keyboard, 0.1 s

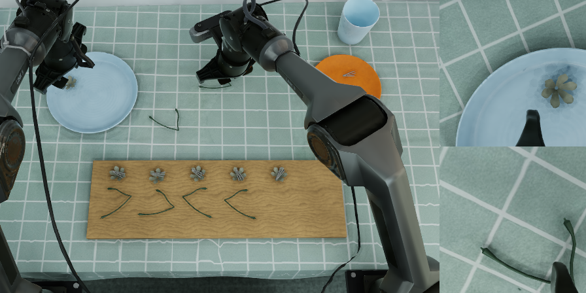R 32 822 450, -8 98 17, 89 0 45, 21. L -283 778 426, -18 98 9, 43 -1 90, 43. Camera 847, 2 94 34, 100 -2 0

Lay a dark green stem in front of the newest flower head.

R> f2
